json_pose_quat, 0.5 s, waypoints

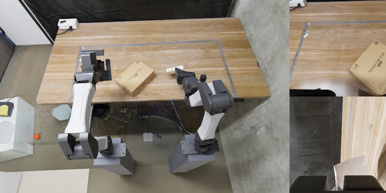R 439 -160 113, 99 4 -12, -12 -2 -99, 1. L 334 254 224, 74 2 -67, 0 -100 -2, 74. Camera -181 31 952, 47 0 -88, -4 -100 -2
{"right": {"position": [0.439, -0.160, 0.113], "rotation": [0.475, -0.542, 0.515, -0.463], "gripper": 0.001}, "left": {"position": [0.334, 0.254, 0.224], "rotation": [0.010, -0.914, 0.002, -0.405], "gripper": 0.074}}

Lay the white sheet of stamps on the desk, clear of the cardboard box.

{"right": {"position": [0.396, -0.168, 0.052], "rotation": [0.391, -0.568, 0.595, -0.414], "gripper": 0.000}, "left": {"rotation": [0.010, -0.915, 0.002, -0.404]}}
